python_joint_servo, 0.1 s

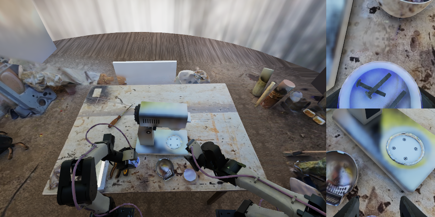R joints 42 67 40 -12 -3 -3, 253 -70 179, 53 55 -64, 72 -69 0, 36. L joints 8 91 46 -44 42 92, 253 230 85, 9 -66 -74, -99 -11 -3, 61. Camera -86 46 924, 66 2 -75, 2 -100 -1
right.servo_j([0.731, 1.177, 0.691, -0.212, -0.058, -0.050])
right.gripper.move(0.036)
left.servo_j([0.134, 1.586, 0.795, -0.776, 0.736, 1.610])
left.gripper.move(0.061)

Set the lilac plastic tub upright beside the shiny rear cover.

left.servo_j([-0.002, 1.579, 0.677, -0.640, 0.764, 1.523])
left.gripper.move(0.056)
